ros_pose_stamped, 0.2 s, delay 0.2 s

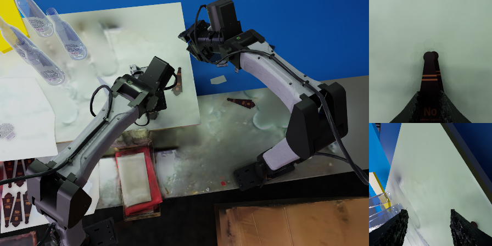R 446 -195 185, 65 39 -66, -55 -35 -75, 47. L 318 -24 125, 32 -6 -94, -16 -99 0, 21. Camera 15 -11 851, 27 -12 -96, -35 -93 2
right_pose: {position: {x: 0.4455, y: -0.1951, z: 0.1846}, orientation: {x: -0.796, y: 0.441, z: -0.207, w: 0.359}}
right_gripper: {position: 0.0471}
left_pose: {position: {x: 0.3175, y: -0.0244, z: 0.1253}, orientation: {x: 0.983, y: -0.079, z: 0.166, w: 0.015}}
left_gripper: {position: 0.0206}

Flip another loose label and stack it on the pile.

right_pose: {position: {x: 0.4462, y: -0.1949, z: 0.1859}, orientation: {x: -0.794, y: 0.441, z: -0.208, w: 0.363}}
right_gripper: {position: 0.0480}
left_pose: {position: {x: 0.3188, y: -0.0311, z: 0.1236}, orientation: {x: 0.982, y: -0.082, z: 0.169, w: 0.017}}
left_gripper: {position: 0.0155}
